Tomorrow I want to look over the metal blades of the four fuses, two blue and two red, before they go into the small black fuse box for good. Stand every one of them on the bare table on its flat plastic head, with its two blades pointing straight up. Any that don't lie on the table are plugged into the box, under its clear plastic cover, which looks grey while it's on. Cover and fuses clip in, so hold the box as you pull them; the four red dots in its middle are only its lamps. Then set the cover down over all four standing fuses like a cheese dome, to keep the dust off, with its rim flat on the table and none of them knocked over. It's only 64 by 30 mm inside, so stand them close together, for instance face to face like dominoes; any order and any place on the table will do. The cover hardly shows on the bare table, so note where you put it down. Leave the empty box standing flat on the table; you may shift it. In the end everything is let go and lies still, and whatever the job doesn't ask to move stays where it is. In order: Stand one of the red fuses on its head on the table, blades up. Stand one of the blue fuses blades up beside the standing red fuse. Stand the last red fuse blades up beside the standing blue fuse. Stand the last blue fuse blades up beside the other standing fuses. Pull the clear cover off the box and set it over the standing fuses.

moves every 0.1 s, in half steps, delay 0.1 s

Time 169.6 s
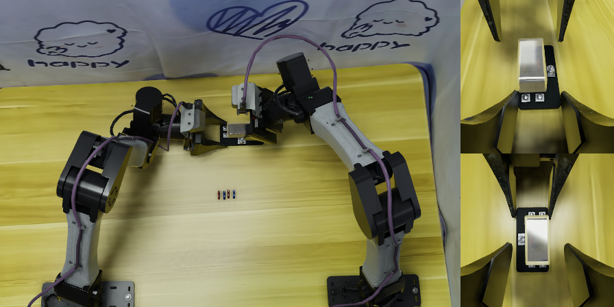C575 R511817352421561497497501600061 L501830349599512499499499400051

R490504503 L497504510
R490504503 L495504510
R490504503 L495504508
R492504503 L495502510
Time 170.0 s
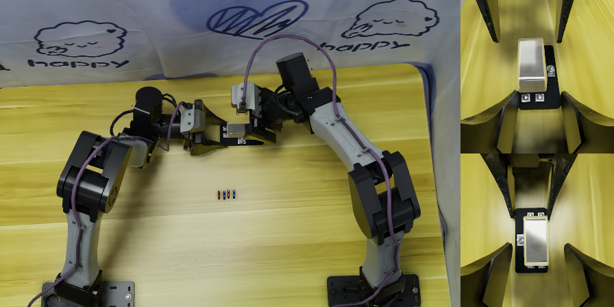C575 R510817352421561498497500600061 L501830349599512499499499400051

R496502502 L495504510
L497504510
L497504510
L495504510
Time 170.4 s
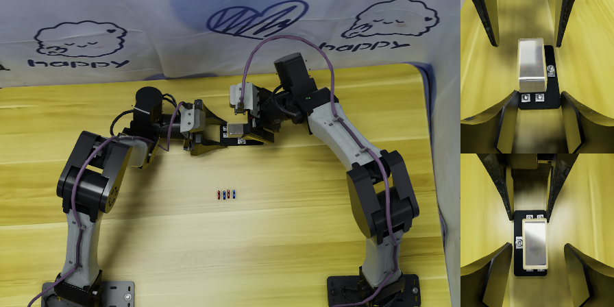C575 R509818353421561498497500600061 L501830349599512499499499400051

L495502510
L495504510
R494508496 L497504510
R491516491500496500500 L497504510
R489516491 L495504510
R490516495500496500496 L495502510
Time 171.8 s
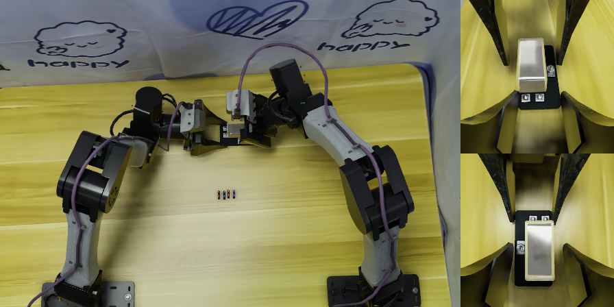C575 R508824351421561496496501600058 L501830349599512499499499400051

L495504510
L497504510
L497502510
L497502510
L495502510
R500500500500498500460 L495504508
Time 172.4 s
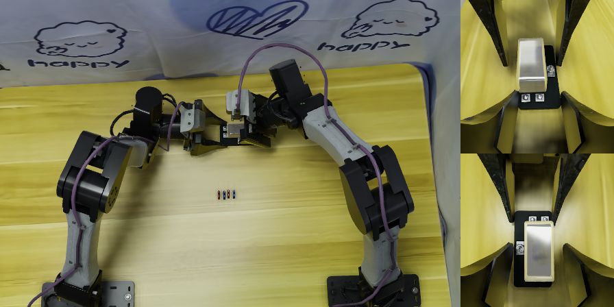C575 R508824351421561496496500600058 L501830349599512499499499400051

R500500500500498500460 L497502508
R500500500500498500460 L495504510
R500500498498500500469 L497502510
R500500498498500500469 L497502510
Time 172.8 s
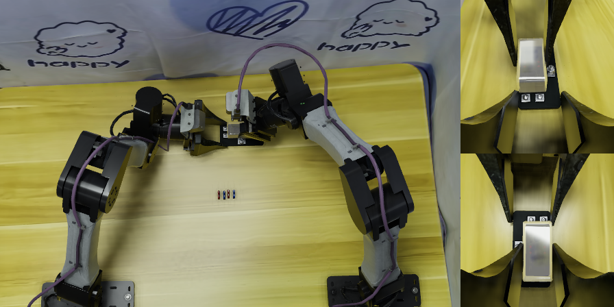C575 R508824351421561497495500600032 L501830349599512499499499400051

R500500498498500500469 L495502510
R500490498 L495502510
R500482498 L497502510
R500462498 L497504510
R498440500 L495502510
R498442500 L495502510
R500450500 L497502510
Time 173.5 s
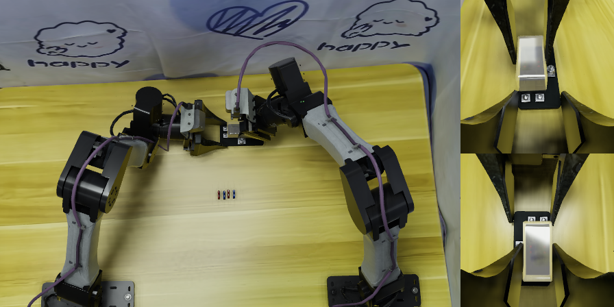C575 R508822352421562496495501600032 L501830349599512499499499400051

R500460496 L497502510
R498458500 L497502510
R498458500506500504490 L497502510
R498458500506500504490 L497502510
R498460500504500504490 L497502510
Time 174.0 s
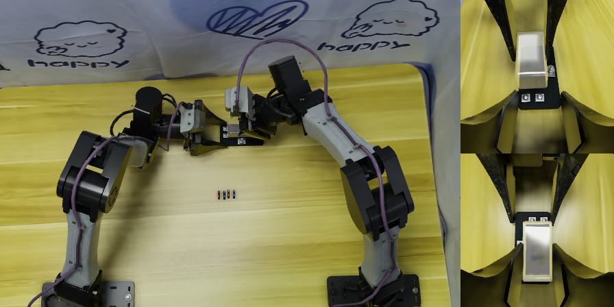C575 R508821351421562495496502600032 L501830349599512499499499400051

R498468502 L497502510
R498482502 L497502510
R498494502 L497502510
L497502510
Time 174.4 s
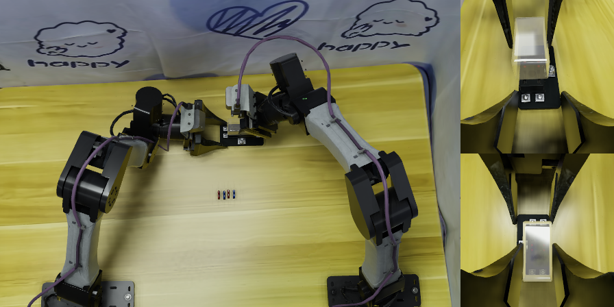C575 R508817351421561496495501600032 L501830349599512499499499400051

L497502510
L497502510
R494486476500498500490 L497498510
R489470453 L497496510
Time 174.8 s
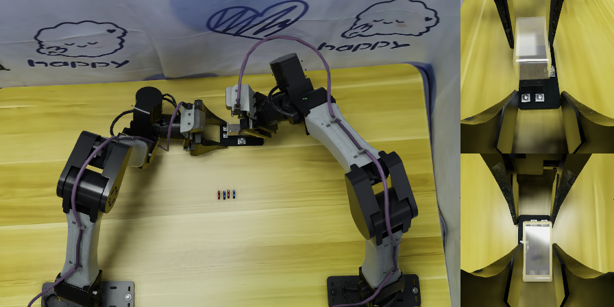C575 R508816351421561496495501600032 L501830349599512499499499400051

R486456429500496500490 L497492510
R486476413498496498490 L497492510
R488506409496498496490 L497492510
R493530423494500494490 L497492510
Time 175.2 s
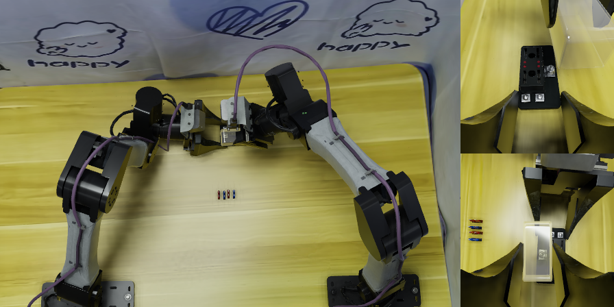C575 R504808338419559492490499599032 L501830349599512499499499400051

R490536433498502494490 L497492510500496500520
R486526441504502496490 L497492510500496500520
R487520447506504498490 L497492510500496500518
R483516447508504501490 L498494504
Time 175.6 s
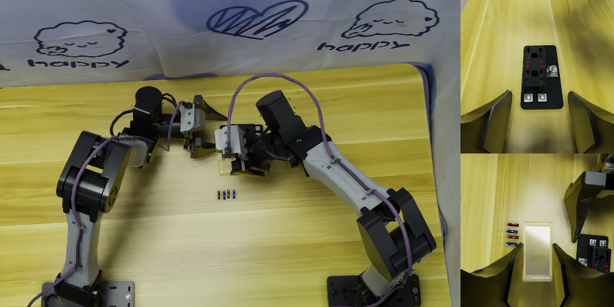C575 R502811323421560486485504599032 L501829350599512501501500400069

R481518447508504501490 L498494504
R483520451508504499490 L498494504
R487522477508506499490 L498494504
R494526506508510501490 L498494504
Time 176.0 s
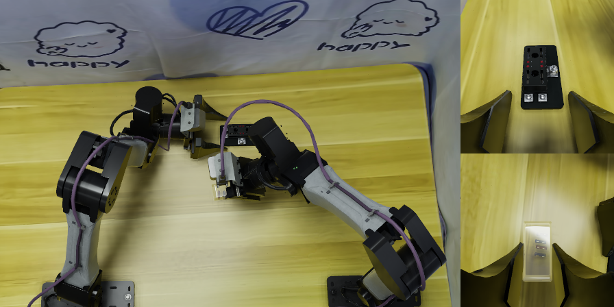C575 R500813312422560483482504598032 L501830350599512501501499400069

R499532520508512501490 L498464504
R501534520506510498490 L500434502
R501534518506508498490 L500418502
R501530518506508498490 L492398501508500503500
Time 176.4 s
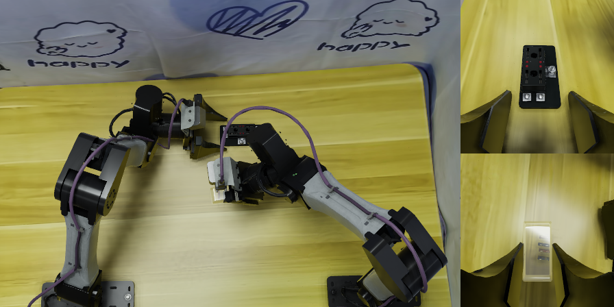C575 R499814312421559486484502599032 L501827349599515501502494400069

R503532516504508496490 L482388503512500507500
R505532514504508494490 L480402505514500507500
R505530514504506494490 L463410508515500515500
R505530514504506494490 L449418509513498523500
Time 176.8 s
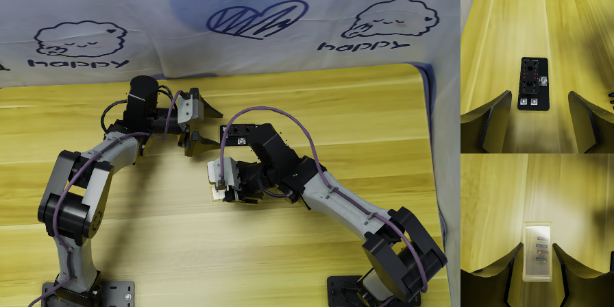C575 R499814312420559486484501599032 L498815348598521502504493400069

R503536514502506496490 L434426504512498531500
R503540512502506496490 L428432497512498535500
R503534508500504496490 L448452493510502527500
R501524508 L453464489508502525500
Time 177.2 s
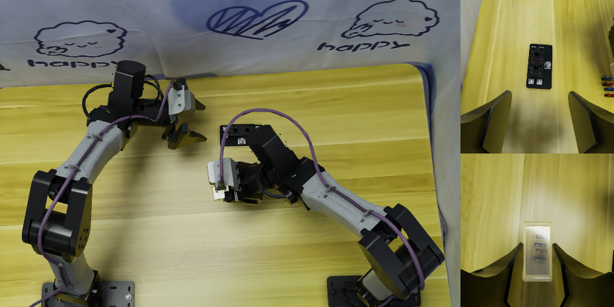C575 R500818313421560488485501599032 L487807349593537506509494401069

R499518510 L456466491509502523500
R501522508 L458456499513502519500
R504522506 L467446508517502513500
R504520504 L483456511520504505500
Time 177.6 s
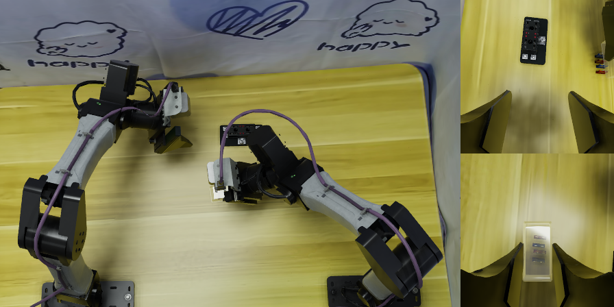C575 R499819313421560488485500599032 L480808346587550504510491401069

R504516506 L495470514518504499500
R502514506 L501476518518504495500
R504514504 L505472520518504493500
R504514504 L505478520518504493500
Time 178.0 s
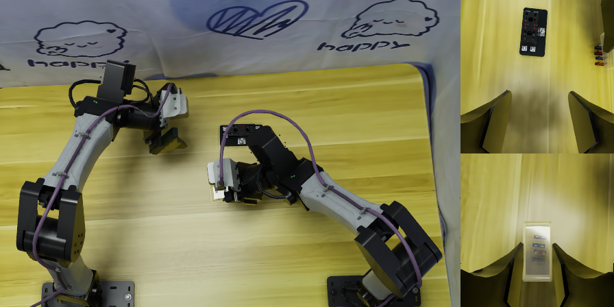C575 R499819313421560488485500599032 L479808345585552504510491401069

R504514504 L507482518518502493500
R502508504 L507488518516502493500
R500502502 L507490518517502491500
L508480525519504491500
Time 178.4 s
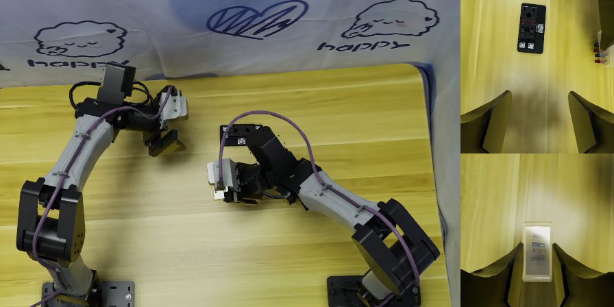C575 R499821314421561489486501599032 L479810344585553503510490401069

L510478527521504491500
L510476527519504491500
L510476527519504491500
L510474527519504491500
L510476527519504491500
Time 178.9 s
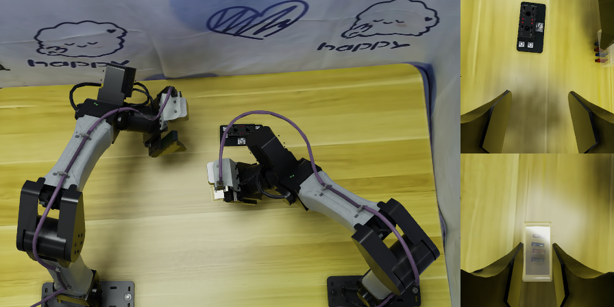C575 R499821314421561489486501599032 L479811344585553504510491401069

L508476525519502491500
L509478521515502491500
L507480514510502493500
L506484506506502494500
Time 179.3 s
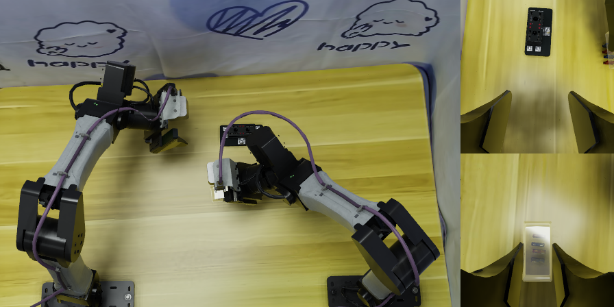C575 R499821314421561489486501599032 L479809347586551506509497400069

L502488502
L502490500
L500492500
L500494500
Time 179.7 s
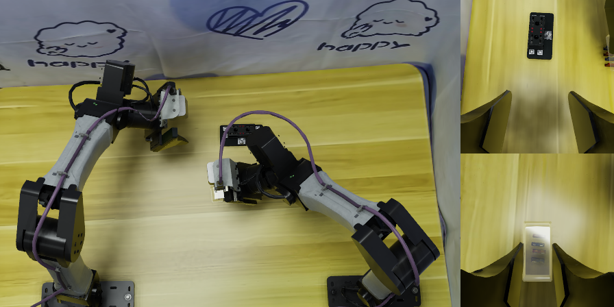C575 R499821314421561489486501599032 L480809348587549506508498400069

L500494500
L500494500
L500494500
L500496500
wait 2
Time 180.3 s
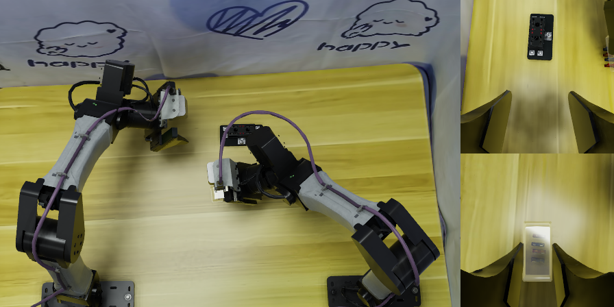C575 R499821314421561489486501599032 L480808348587549507508499400069

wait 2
R500504502
R500510502
R500514502
R500518502
R498520504
R498522504
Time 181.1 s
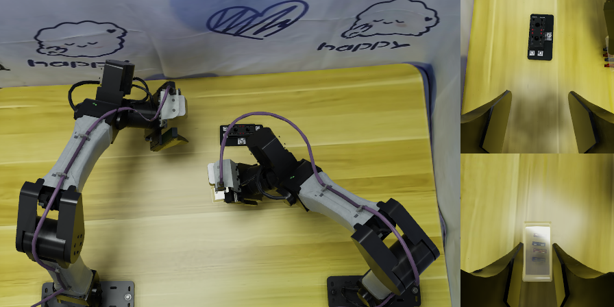C575 R500822313421561489486500599032 L480808348587549507508499400069

R498524504
R498522504
R498522504
R498522504
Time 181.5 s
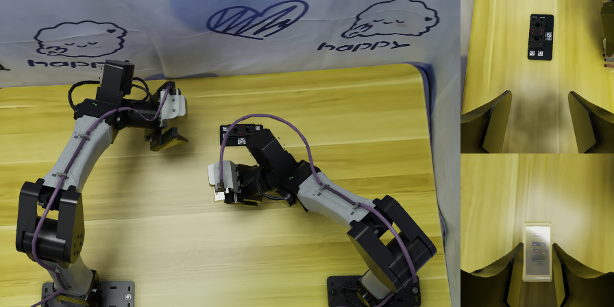C575 R500824313421561489486501599032 L480808348587549507508499400069

R498518504
R498514504
R496510504
R498510504
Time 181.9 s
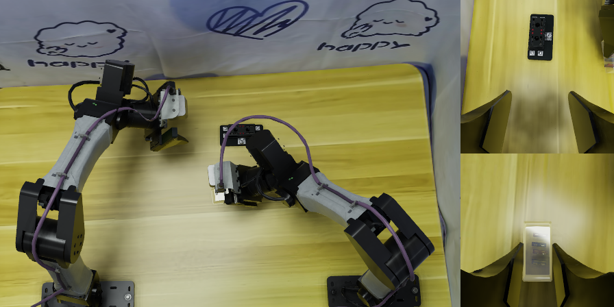C575 R499825314421561489486500599032 L480808348587549507508499400069

R498508502
hold
hold
hold
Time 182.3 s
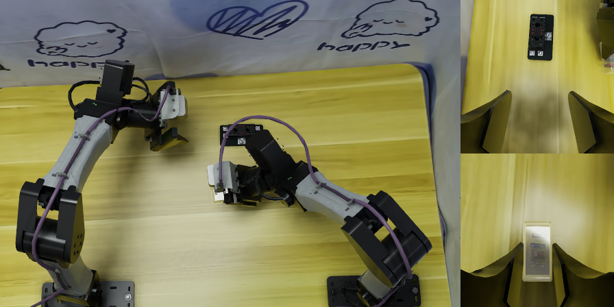C575 R499826314421561489486501599032 L480808348587549507508499400069

R500500500502500500520
R500500500500500500520
R500500500500500500519
hold
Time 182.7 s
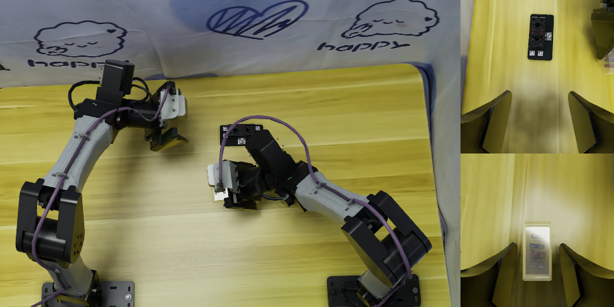C575 R499826314421560489486500599051 L480808348587549507508499400069

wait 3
R502458498
R502414498
R504392498500502500500
R504376504504504502500
